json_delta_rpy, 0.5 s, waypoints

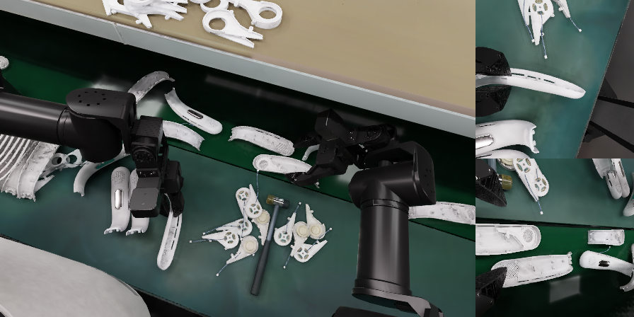R 473 -236 68, 0 64 -77, 100 0 1, 85. L 241 3 59, -35 -13 -93, -36 93 1, 10. Camera 146 -204 759, 38 13 -91, 33 -95 0

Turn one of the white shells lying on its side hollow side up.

{"right": {"position": {"x": -0.1, "y": 0.0, "z": -0.1}, "rotation": {"roll": 0.2, "pitch": 0.2, "yaw": 0.0}}, "left": {"position": {"x": 1.7, "y": -0.3, "z": 33.5}, "rotation": {"roll": 0.0, "pitch": -0.2, "yaw": 0.2}, "grip": 0.00}}
